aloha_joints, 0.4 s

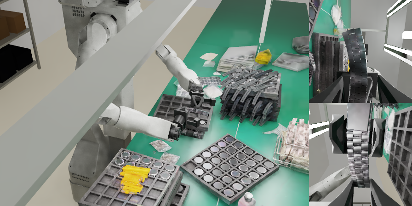R joints -43 -62 79 92 -120 -45 44, 477 -143 241, 1 100 0, 0 0 -100, 22. L joints 24 28 -52 -91 127 30 4, 539 -124 247, 25 -97 1, 5 2 100, 45. Torso joints -223. Base. Camera 849 -1641 1337, -28 78 -56, 94 34 0
[0.424, 0.495, -0.915, -1.595, 2.212, 0.532, 0.069, 0.50, -0.751, -1.080, 1.379, 1.614, -2.094, -0.792, 0.772, 0.24, -0.223, 0.000, 0.000, 0.000]

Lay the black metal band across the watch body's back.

[0.398, 0.455, -0.873, -1.585, 2.181, 0.555, 0.042, 0.50, -0.751, -1.080, 1.379, 1.614, -2.095, -0.792, 0.771, 0.18, -0.223, 0.000, 0.000, 0.000]
